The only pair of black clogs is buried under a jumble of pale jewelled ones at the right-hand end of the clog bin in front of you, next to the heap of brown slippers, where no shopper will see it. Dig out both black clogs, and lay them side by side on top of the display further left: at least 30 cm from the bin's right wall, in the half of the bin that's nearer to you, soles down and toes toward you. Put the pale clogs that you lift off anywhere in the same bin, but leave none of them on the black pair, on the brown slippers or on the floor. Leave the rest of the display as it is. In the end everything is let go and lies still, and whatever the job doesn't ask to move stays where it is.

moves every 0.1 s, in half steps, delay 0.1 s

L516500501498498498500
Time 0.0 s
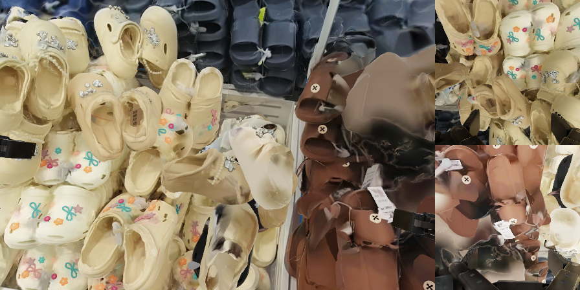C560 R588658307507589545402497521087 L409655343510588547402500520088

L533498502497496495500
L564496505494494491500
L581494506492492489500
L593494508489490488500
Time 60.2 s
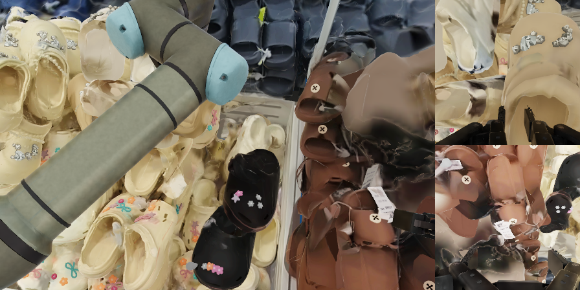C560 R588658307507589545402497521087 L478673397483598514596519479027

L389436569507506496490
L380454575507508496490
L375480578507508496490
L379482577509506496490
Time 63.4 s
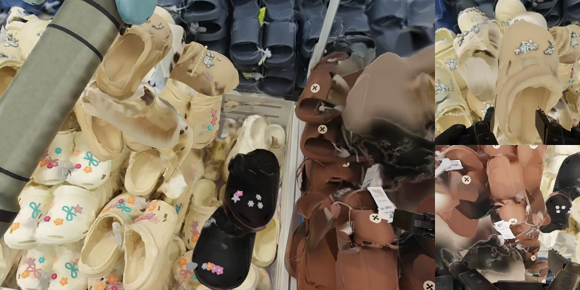C560 R588658307507589545402497521087 L446653416492598519595513472054

L642558484474508493500
L637562483474506493500
L622586486476504493500
L606604489480504492500
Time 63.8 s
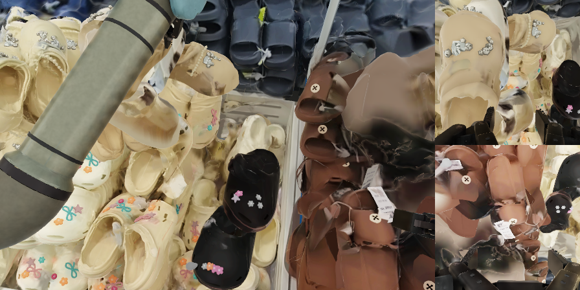C560 R588658307507589545402497521087 L470662413497600503594504466054

L588624491484504493500
L578632491487504495500
L569638490487504496500
L565638491487504496500
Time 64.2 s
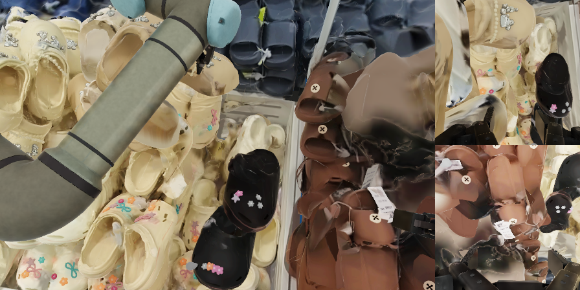C560 R588658307507589545402497521087 L486683411501600493593497464054

L564640493487504496500
L564640493489502496500
L564640491489502496500
L563640489489502496500
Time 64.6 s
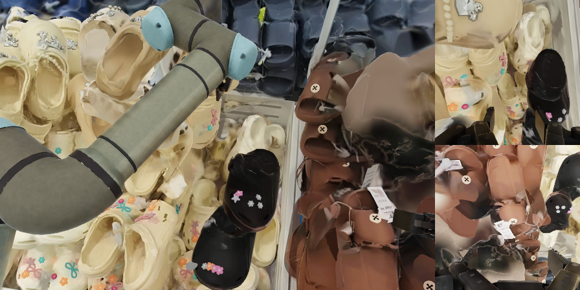C560 R588658307507589545402497521087 L498708410503599486592492462054

L564640491487504495500
L564640491487504495500
L562640492487504496500
L562638492489502496500
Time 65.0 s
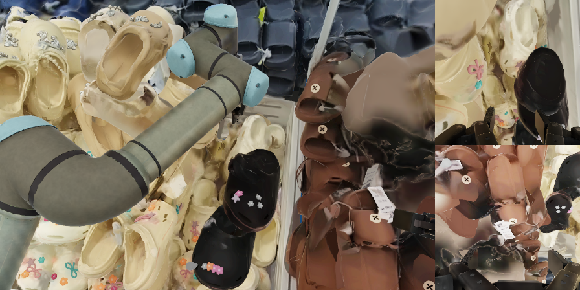C560 R588658307507589545402497521087 L509733409506597478591486461054

L551630490491502496500
L543620489493502495500
L526592489
L518570488
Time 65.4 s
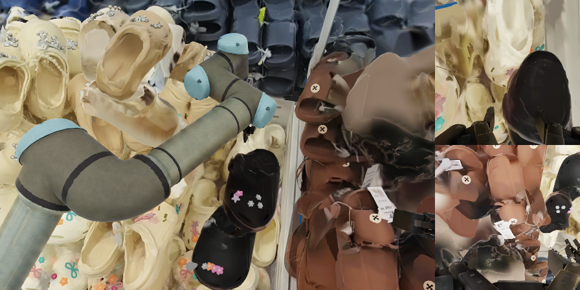C560 R588658307507589545402497521087 L518755407508596473590482461054

L507534493
L503518495
L500506498
L500504498
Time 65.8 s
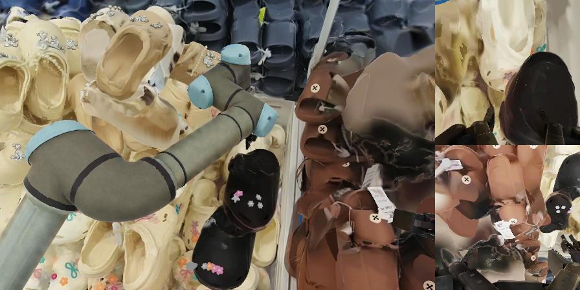C560 R588658307507589545402497521087 L519761406508596473590482461054

L500504498
L502502498
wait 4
L500518488498500500522
L501534475498500498522
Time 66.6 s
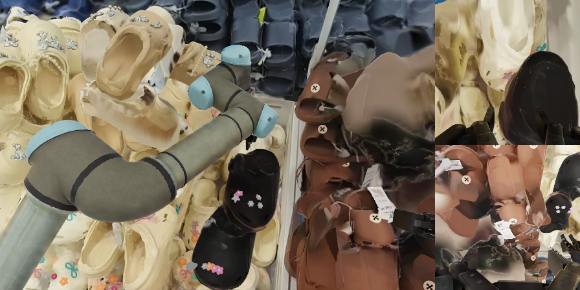C560 R588658307507589545402497521087 L519762406508596472590482461055

L504556469498500498520
L506564470498500498508
L508556478
L504552481
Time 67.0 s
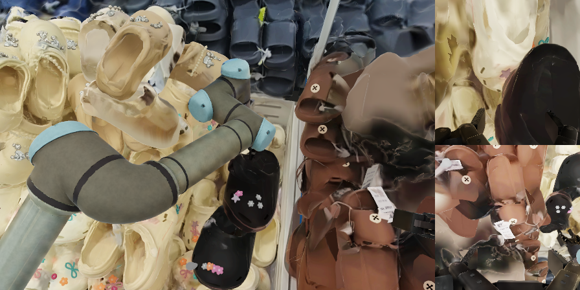C560 R588658307507589545402497521087 L520770401508595471590480461076

L504538487
L502534489
L501520494
L502510498
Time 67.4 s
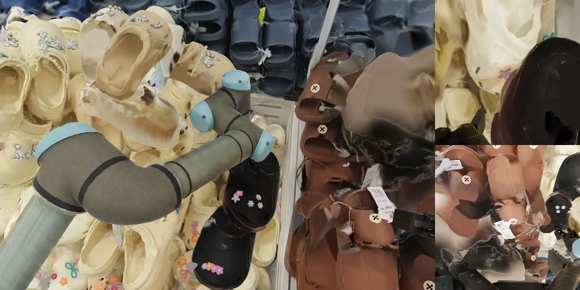C560 R588658307507589545402497521087 L520779398508595471590480461076

hold
hold
hold
hold
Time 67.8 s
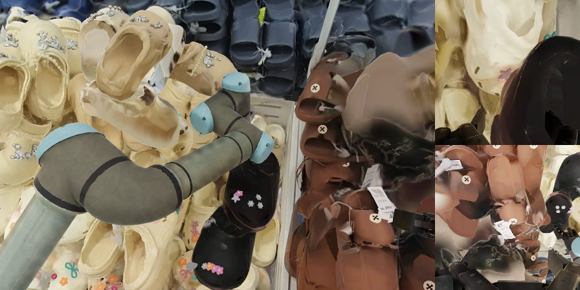C560 R588658307507589545402497521087 L520780398508595470590480461076

hold
L500498500500500500460
L500498500500500500460
L500498500500500500460
L500498500500500500460
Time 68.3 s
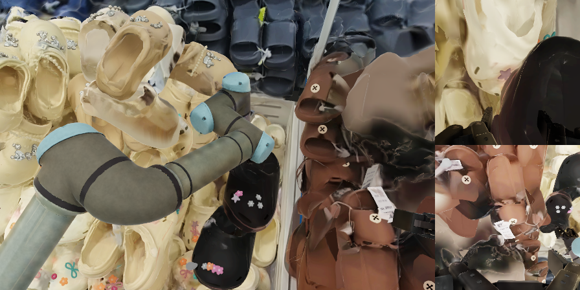C560 R588658307507589545402497521087 L520780398508595470590480461051

L500498500500500500460
L500498500500500500460
L500498500500500500460
hold
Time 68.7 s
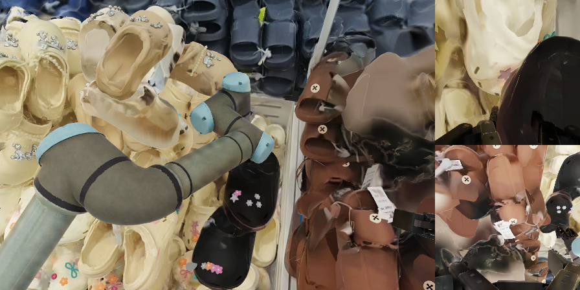C560 R588658307507589545402497521087 L520780398508595470590480461044

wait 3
L500480498
L499462496
L498440492
L498436488
L494430481
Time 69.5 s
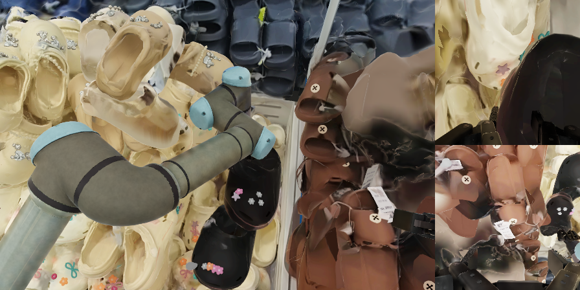C560 R588658307507589545402497521087 L520772397508595471590480461044

L491428477
L487416464
L485404456
L482398449
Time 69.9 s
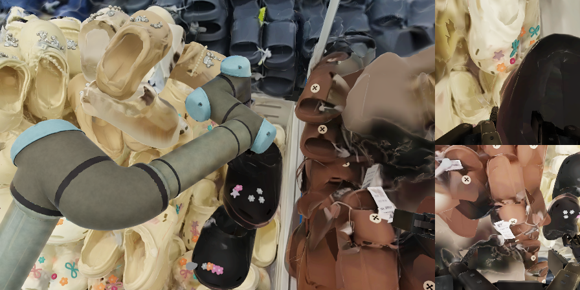C560 R588658307507589545402497521087 L519758393508595471590480461044

L482398451
L486422460
L489442467
L494474483
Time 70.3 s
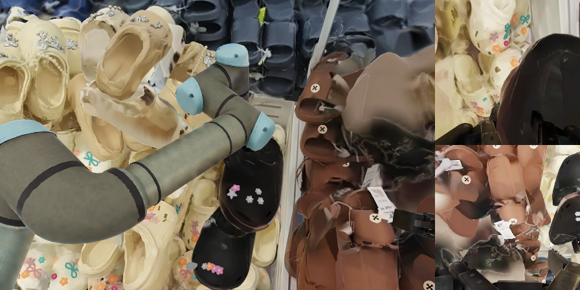C560 R588658307507589545402497521087 L516741385508595471590480461044

L496490493
hold
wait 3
L487496484
L476488470502500500490
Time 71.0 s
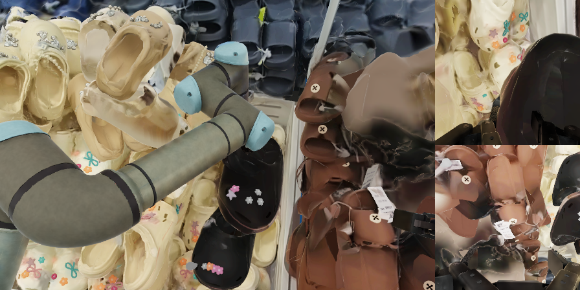C560 R588658307507589545402497521087 L515738383508595471590480461044

L451472440504500501490
L438460425508500500490
L414450407508500500490
L404446407508500500490
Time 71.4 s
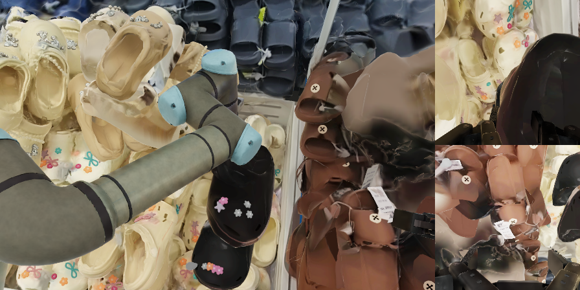C560 R588658307507589545402497521087 L507733372508596473590482461044

L392442411508500500490
L388442418509500502490
L380444430508500500490
L373446438509500502490
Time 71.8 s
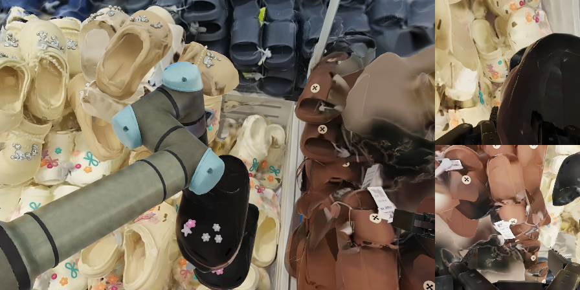C560 R588658307507589545402497521087 L487723357507597478590484460044

L363458450508500500490
L359468457509500502490
L352488473508500500490
L351496479509502502490
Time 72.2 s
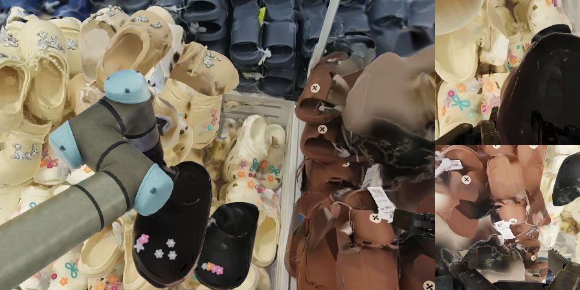C560 R588658307507589545402497521087 L466716348507598482590486459043

L366518492508500500490
L387532496506500501490
L431544502
L461544500
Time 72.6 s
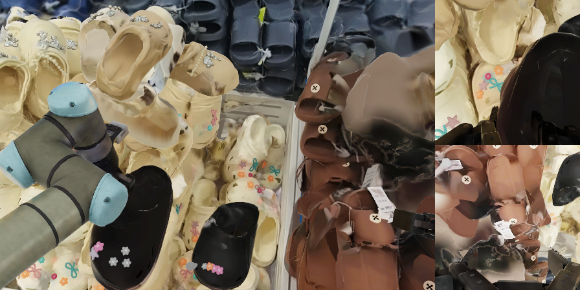C560 R588658307507589545402497521087 L440719346507599487590489458043

L490540500
L492538500
L496534499
L496532499
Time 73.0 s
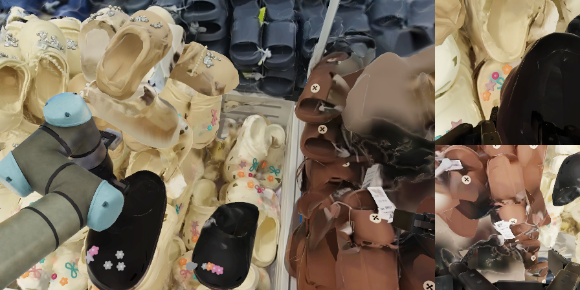C560 R588658307507589545402497521087 L437726346507599488590489458043

L498522498
L498510500
hold
hold
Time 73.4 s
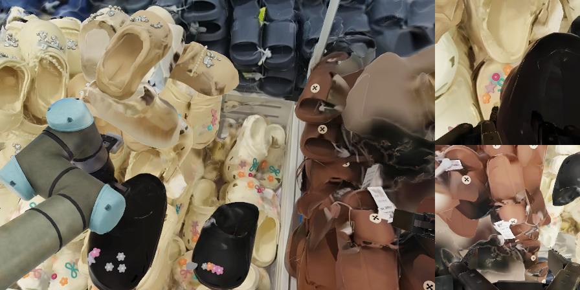C560 R588658307507589545402497521087 L437729346507599488590489458043

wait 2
L498502500502500502528
L498502498502500502528
L500500498500500500528
L500498500500500500520
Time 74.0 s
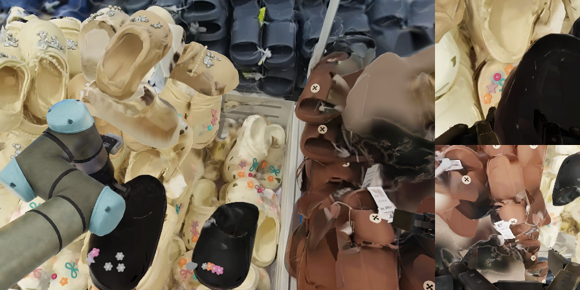C560 R588658307507589545402497521087 L437729346506599488590490458057

L501478504500500500508
L500460508
L504426511
L507412515
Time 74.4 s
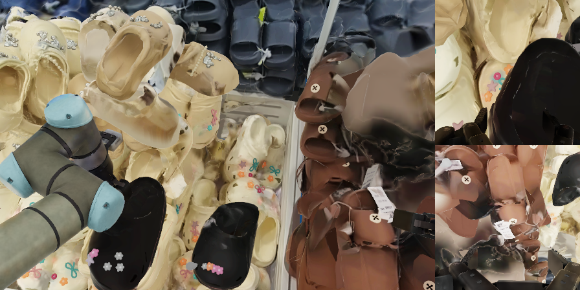C560 R588658307507589545402497521087 L437725347506599488590490458071

L552436516501504506500
L595472514500508512500
L634520508501512516500
L638540505501510516500
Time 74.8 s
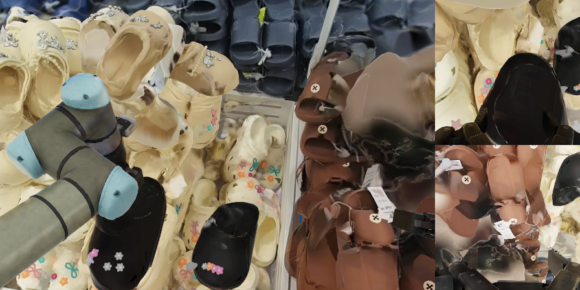C560 R588658307507589545402497521087 L448715349501599488589494456071

L642556504501510516500
L640556505502510518500
L638564505500512518500
L631572502499510516500
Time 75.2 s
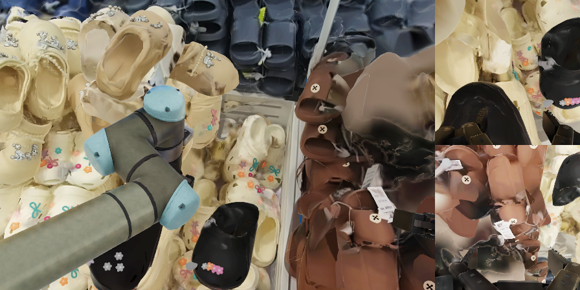C560 R588658307507589545402497521087 L473725350489599489586504450071

L623586504499510515500
L615596502501508514500
L596602501500508512500
L582600500500506510500
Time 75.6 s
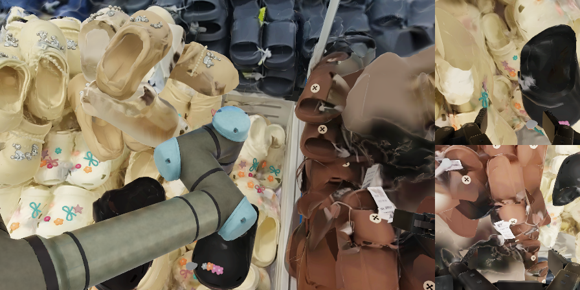C560 R588658307507589545402497521087 L495741350479597490582512444071

L551580500499504506500
L530562498
L508530498
L504514499
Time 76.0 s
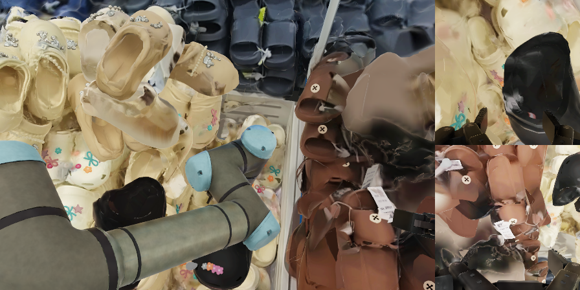C560 R588658307507589545402497521087 L504754350476596490581514443071

hold
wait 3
L495522497498502500491
L489544496496502501491
L482568491496502499492
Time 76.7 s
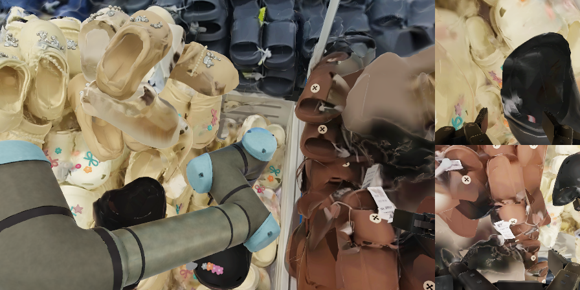C560 R588658307507589545402497521087 L504757350475596490580514442066

L480576492
L482570491
L484560493
L487544495
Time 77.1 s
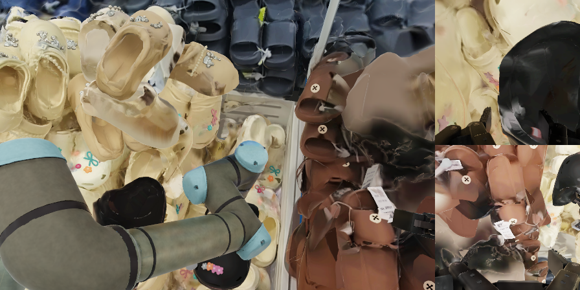C560 R588658307507589545402497521087 L501770349476596489580513442062

L489538494
L493522497
L496510499
hold
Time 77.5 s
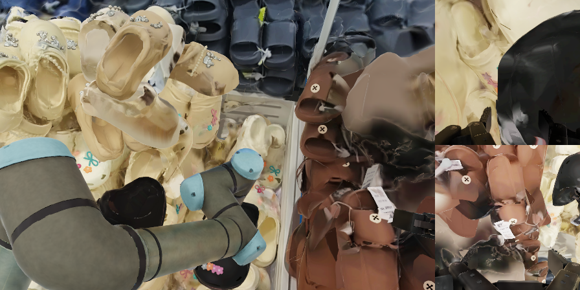C560 R588658307507589545402497521087 L499775348476596488580513442062

hold
hold
L500500500498502500460
L500500500498502500460
L500500500500500500460
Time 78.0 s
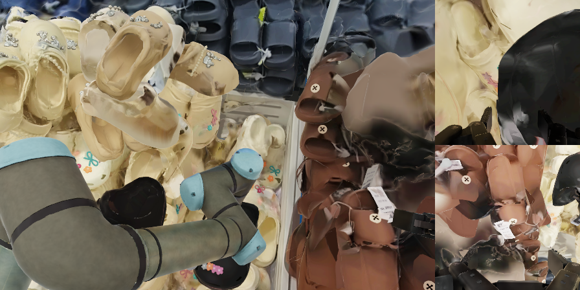C560 R588658307507589545402497521087 L499776348476596488580513441052

L500500500500500500460
L500500500500500500470
L502498500500502500481
L502500500500500500484
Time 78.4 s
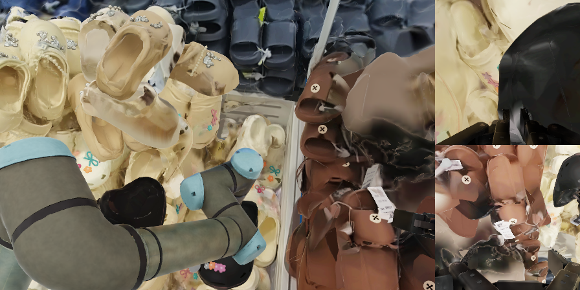C560 R588658307507589545402497521087 L499776348476596488580513441016

L502500500500500500485
L500500500500500500485
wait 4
L500482500
L502466502
L504444501
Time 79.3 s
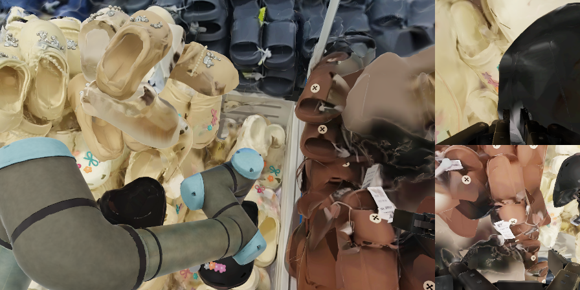C560 R588658307507589545402497521087 L499774348475596488580513441016

L507436503
L504430501
L504432499
L499418496
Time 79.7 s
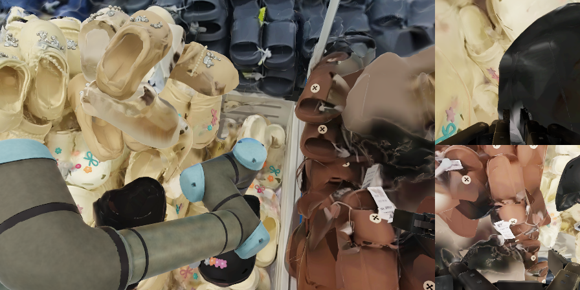C560 R588658307507589545402497521087 L500763348475596488580513441016

L497406495
L495392493
L494390491
L494390491
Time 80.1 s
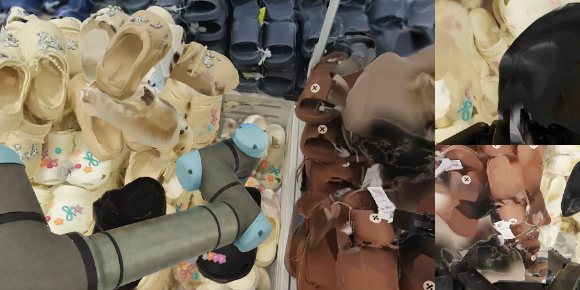C560 R588658307507589545402497521087 L499747347475596488580513441016

L494394491
L495418493
L497438495
L499470496
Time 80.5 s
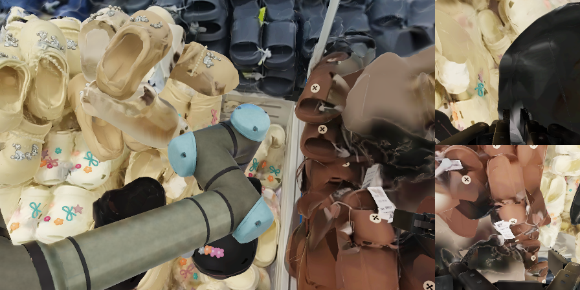C560 R588658307507589545402497521087 L497730345475596488580513441016

L502486500
hold
hold
L488486500
L474472501500500502490
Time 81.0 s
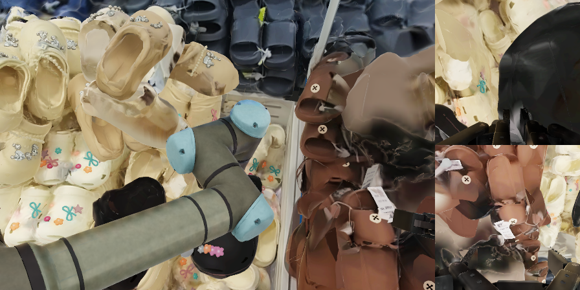C560 R588658307507589545402497521087 L497727345475596488580513441016

L444444505503500505490
L426428507504500507490
L406408509504500507490
L400402508504502509490
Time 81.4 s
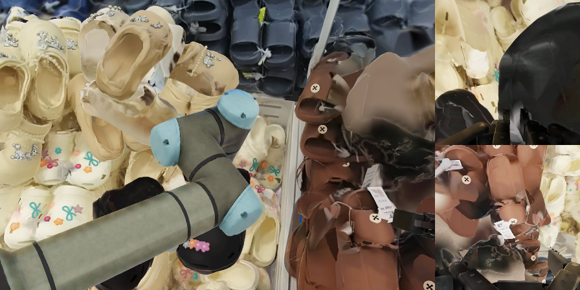C560 R588658307507589545402497521087 L487717346472596490579516441016

L390402510504502511490
L388406512506502511490
L376424513506500511490
L368438512506502511490
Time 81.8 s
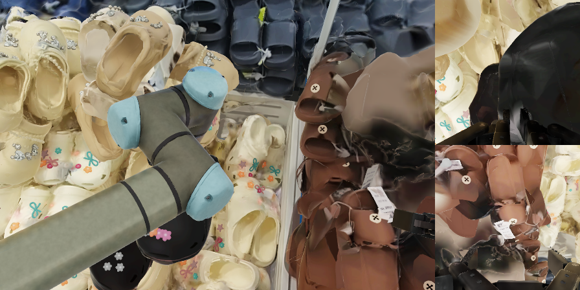C560 R588658307507589545402497521087 L467700348466594492577523441016

L358466512505502513490
L354482513505502515490
L354500513507502515490
L352504513507502515490
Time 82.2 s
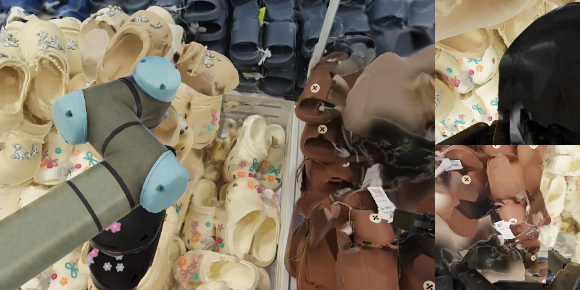C560 R588658307507589545402497521087 L442694350458591496574532441016

L352510513507502513490
L352508513505500513490
L359526510505502513490
L364540511505502513490
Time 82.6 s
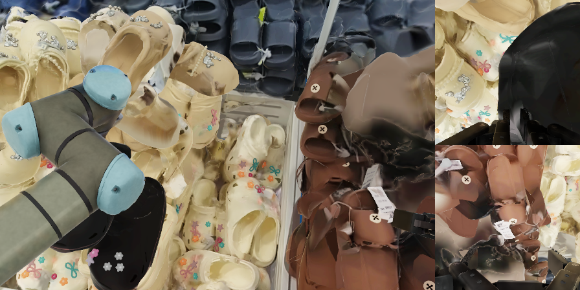C560 R588658307507589545402497521087 L415695353450587500570540442016

L396564509506502511490
L424572507504500507490
L464564503
L478550500
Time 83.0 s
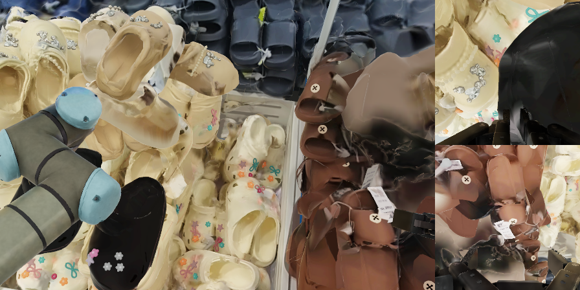C560 R588658307507589545402497521087 L398704354445584503567546442016

L492538500
L494536499
L496532501
L496532501
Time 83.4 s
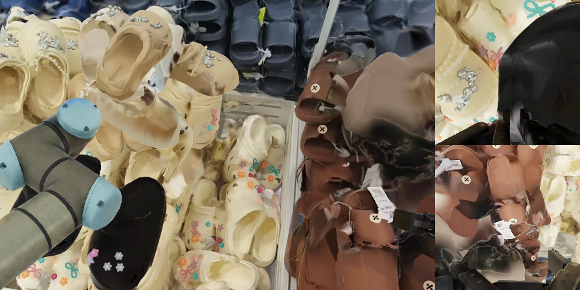C560 R588658307507589545402497521087 L396713354445583503567546442016

L496532499
L498532498
L498520498
L500508500
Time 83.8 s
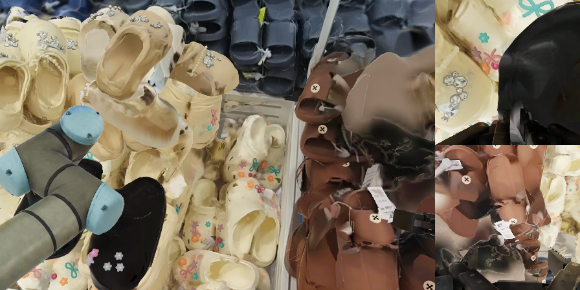C560 R588658307507589545402497521087 L395719354445583503567546442016

hold
hold
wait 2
L500500500500500502528
L500500500502500502528
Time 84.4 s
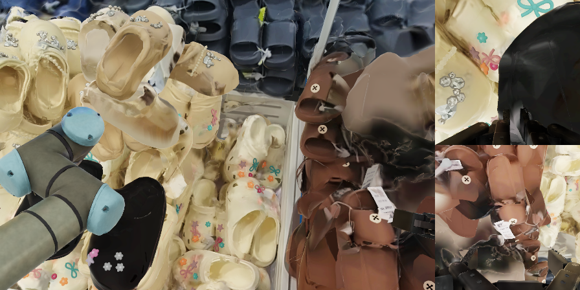C560 R588658307507589545402497521087 L395719354445583503567547442016

L500500500502500500528
L500500500500500500518
L508482498498500500506
L518464498
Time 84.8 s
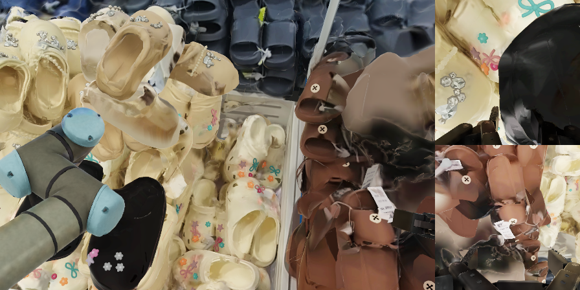C560 R588658307507589545402497521087 L395719354444583503567547442044

L530440498
L536428497
L535412489
L531404484
